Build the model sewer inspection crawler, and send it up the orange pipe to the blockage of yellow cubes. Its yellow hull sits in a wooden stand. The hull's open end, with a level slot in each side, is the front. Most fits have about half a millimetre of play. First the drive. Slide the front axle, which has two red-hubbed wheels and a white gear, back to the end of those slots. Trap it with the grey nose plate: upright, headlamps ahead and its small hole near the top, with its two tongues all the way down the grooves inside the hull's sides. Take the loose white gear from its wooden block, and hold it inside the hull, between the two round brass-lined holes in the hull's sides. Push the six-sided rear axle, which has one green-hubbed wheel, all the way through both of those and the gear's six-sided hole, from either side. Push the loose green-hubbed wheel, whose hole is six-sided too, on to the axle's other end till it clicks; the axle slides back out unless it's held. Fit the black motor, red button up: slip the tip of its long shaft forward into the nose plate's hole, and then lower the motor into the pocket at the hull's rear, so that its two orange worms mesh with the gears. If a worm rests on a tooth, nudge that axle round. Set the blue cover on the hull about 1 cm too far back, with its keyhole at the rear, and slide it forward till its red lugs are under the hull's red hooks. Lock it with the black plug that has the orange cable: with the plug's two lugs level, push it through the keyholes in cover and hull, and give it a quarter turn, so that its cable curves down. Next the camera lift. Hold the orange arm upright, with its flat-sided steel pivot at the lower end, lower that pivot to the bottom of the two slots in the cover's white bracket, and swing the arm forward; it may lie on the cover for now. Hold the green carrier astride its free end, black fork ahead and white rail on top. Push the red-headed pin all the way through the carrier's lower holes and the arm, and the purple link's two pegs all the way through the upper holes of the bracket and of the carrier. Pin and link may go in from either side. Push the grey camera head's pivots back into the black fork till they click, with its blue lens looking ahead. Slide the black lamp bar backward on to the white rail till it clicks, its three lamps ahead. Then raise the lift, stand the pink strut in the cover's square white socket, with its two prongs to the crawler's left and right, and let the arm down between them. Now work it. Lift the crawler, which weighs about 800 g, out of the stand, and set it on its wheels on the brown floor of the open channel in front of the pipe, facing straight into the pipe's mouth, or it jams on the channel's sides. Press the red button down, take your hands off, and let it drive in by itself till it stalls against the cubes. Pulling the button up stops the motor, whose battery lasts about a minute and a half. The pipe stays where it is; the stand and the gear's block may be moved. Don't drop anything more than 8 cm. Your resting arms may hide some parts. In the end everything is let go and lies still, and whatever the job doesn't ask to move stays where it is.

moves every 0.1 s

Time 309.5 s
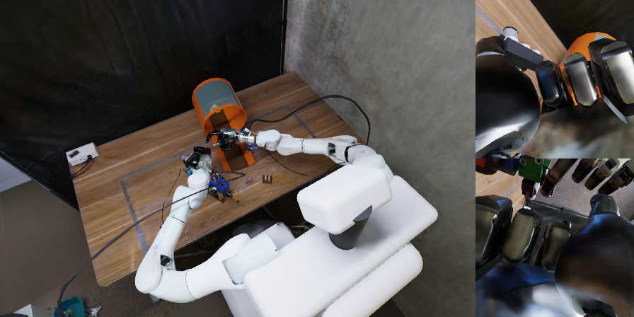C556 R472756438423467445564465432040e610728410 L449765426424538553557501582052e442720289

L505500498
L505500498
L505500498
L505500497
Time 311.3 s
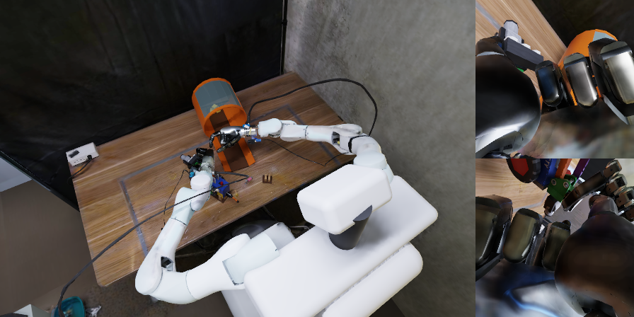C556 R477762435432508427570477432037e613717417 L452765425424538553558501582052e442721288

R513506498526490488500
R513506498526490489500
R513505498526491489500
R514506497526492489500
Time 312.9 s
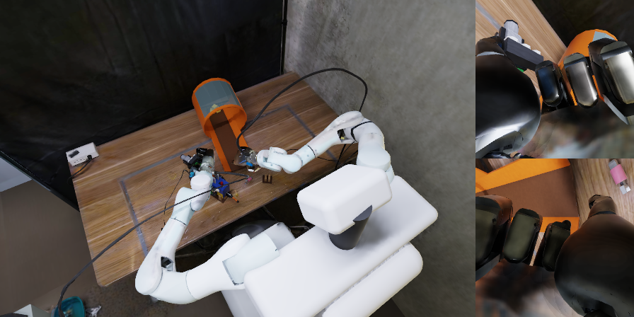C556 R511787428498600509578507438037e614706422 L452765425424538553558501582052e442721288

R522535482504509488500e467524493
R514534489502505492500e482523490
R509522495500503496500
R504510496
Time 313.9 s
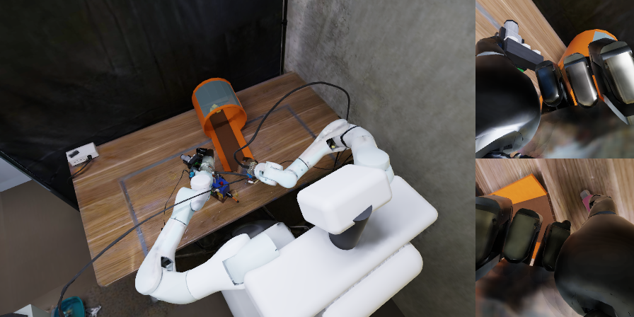C556 R517799423511599513572501431037e604714419 L452765425424538553558501582052e442721288

R502507501
R502508501
R502507500
R502507500e505509495
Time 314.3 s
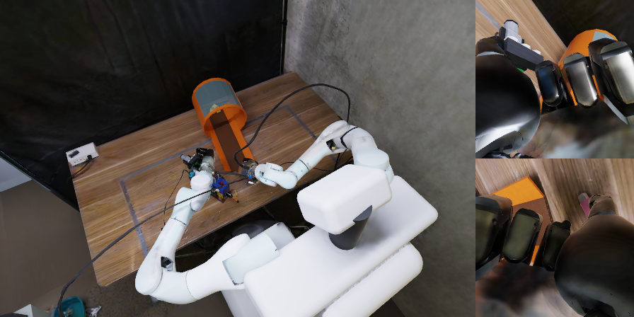C556 R518802424511599513572501431037e605716418 L452765425424538553558501582052e442721288

R502508500e506510494
R503508501
R503507502
R501506502
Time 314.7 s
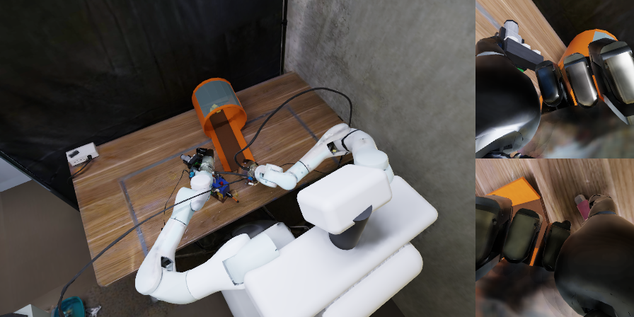C556 R518805424511599513572501431037e606718417 L452765425424538553558501582052e442721288

R502506502
R502507501500500500494
R502507501500500500494
R502507501
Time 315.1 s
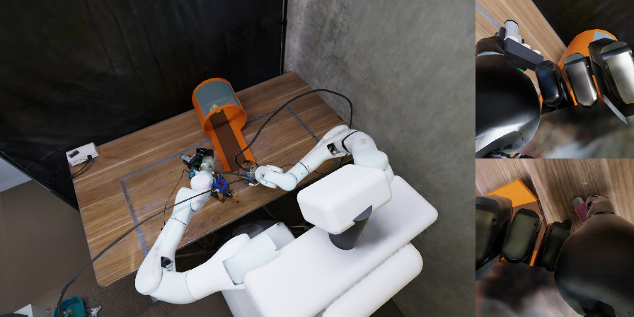C556 R519807424511599513572501431031e607720416 L452765425424538553558501582052e442721288

R502507501500500499495e504508495
R501507501500500500495e504509494
R503507501
R503506501
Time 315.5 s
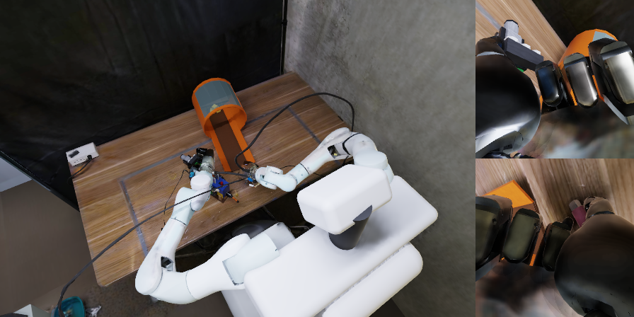C556 R519809425511599513572501431025e608722414 L452765425424538553558501582052e442721288

R502504501
R501503500
R501503500
R500500500
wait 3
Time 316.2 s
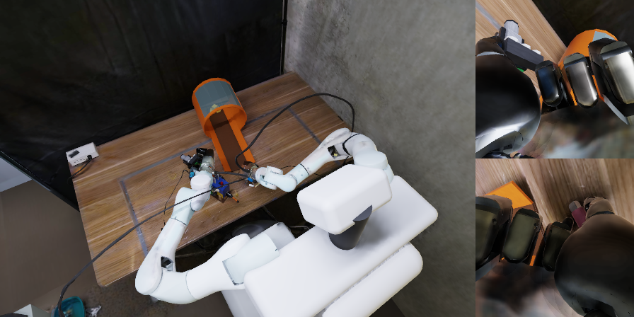C556 R519810425511599513572501431025e608722414 L452765425424538553558501582052e442721288

R500500500500500500475
R500500500500500500475
R500500500500500500490
R500500500500500500490
R500500500500500500490
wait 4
L500493500
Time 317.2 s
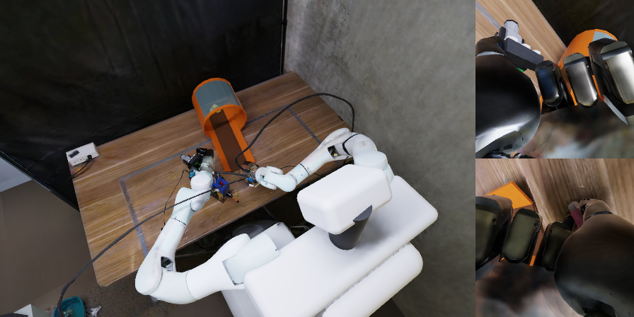C556 R519810425511599513572501431013e608722414 L452765424424539553558501582052e442720288

L500487500
L501482499
L502480499
L504480498
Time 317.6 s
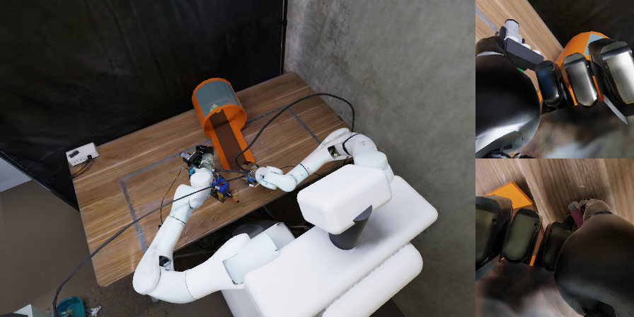C556 R519810425511599513572501431013e608722414 L453759424424539552557501582052e441718289

L505480497
L506481496
L507482496
L508483495
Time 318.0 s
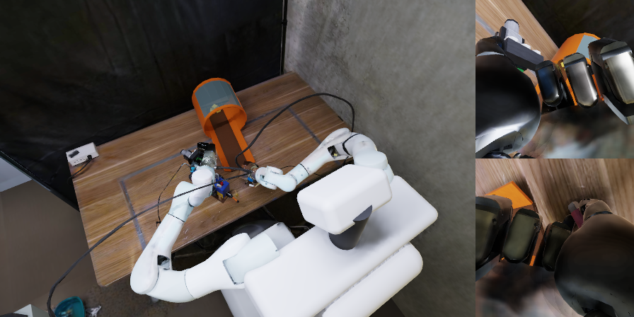C556 R519810425511599513572501431013e608722414 L455752422424539553557501582052e440716289

L508484494
L508487494
L507489494
L504493496
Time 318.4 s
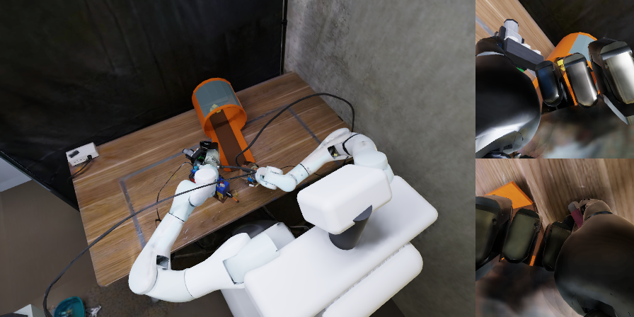C556 R519810425511599513572501431013e608722414 L459747420424539553558501582052e439715289

L501497498
hold
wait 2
R497482500498500502490
R493464501496500504490
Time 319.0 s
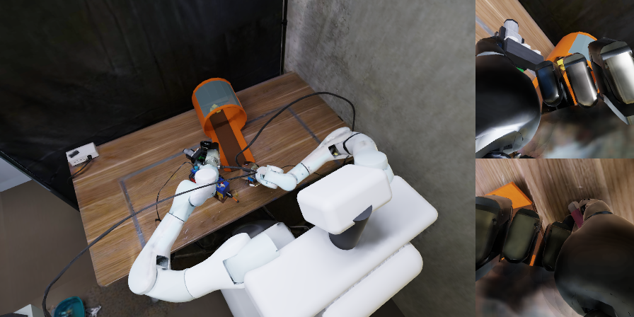C556 R519809424511599511572499431013e609721415 L459747420424539553558501582052e439715289

R478458506489499512490
R467465508482499518490
R466470513480500520490
R466475512479500521490
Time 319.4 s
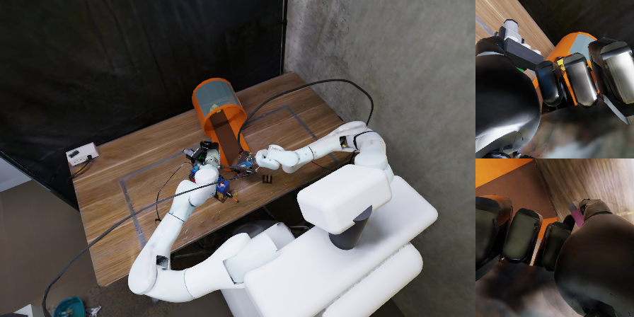C556 R505795423487598483575498434013e619715417 L459747420424538553558501582052e439715289

R467478513479500521490
R468481515479501520490
R468482515479501519490
R468483514479500519490
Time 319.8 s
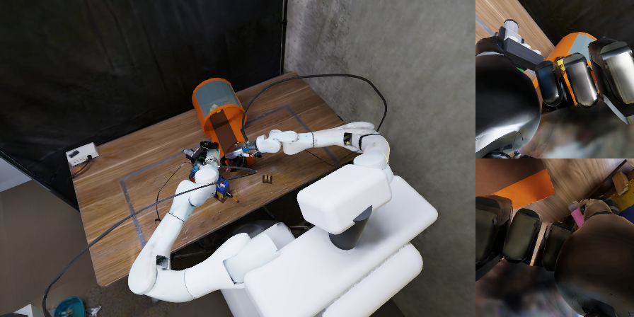C556 R491788425462580454576499435013e622715415 L459747420424538553558501582052e439715289

R466484511478500519490
R465485510478500519490
R466486508479500519490
R467487507479500518490
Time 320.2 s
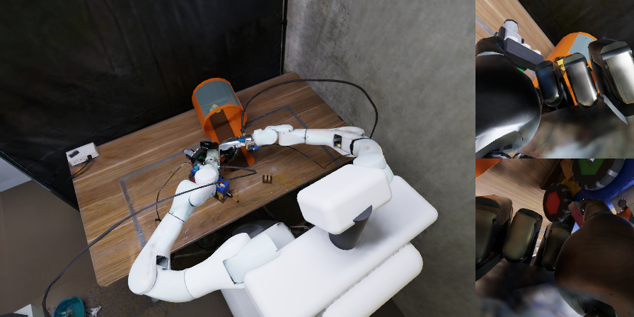C556 R477781427445549433577500436013e613721414 L459747420424538553558501582052e439715289

R469491503482500515490
R470493499484500514490
R474496489489499510490
R478500483494500505490
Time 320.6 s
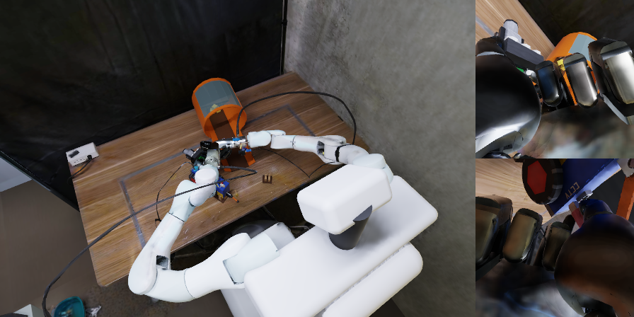C556 R466778425439526425578501437013e598728410 L459747420424538553558501582052e439715289

R487499487497500502490
R495499495
hold
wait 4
R498500497500500499490
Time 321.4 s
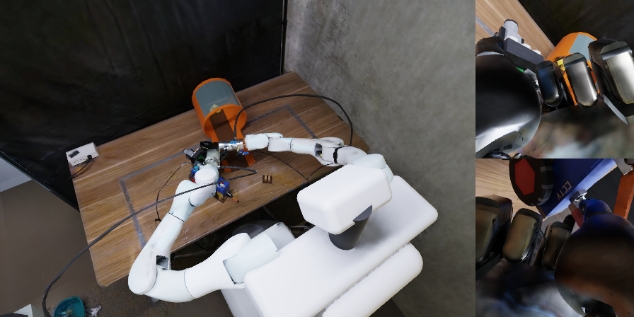C556 R464778423439524425577500437013e597729409 L459747420424538553558501582052e439715289

R496500494501499498490
R495499493
R497500496
R497500495501499498490
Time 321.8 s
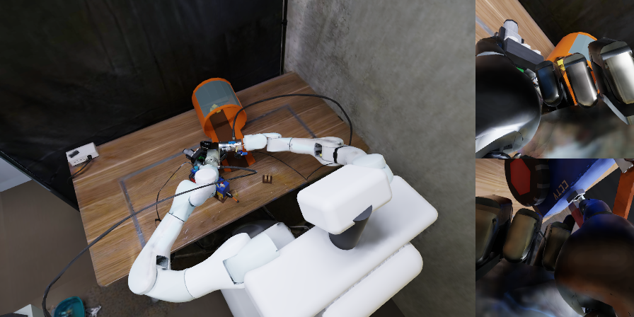C556 R462778421439526425578499437013e596729409 L459747420424538553558501582052e439715289

R496500493501499497490
R496499492502498498490
R498500495
R500501497
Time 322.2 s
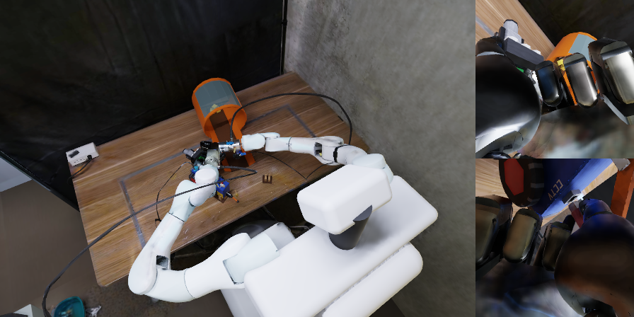C556 R461777420441528425578499438013e596728410 L459747420424538553558501582052e439715289

R500500497
R500501498
hold
hold
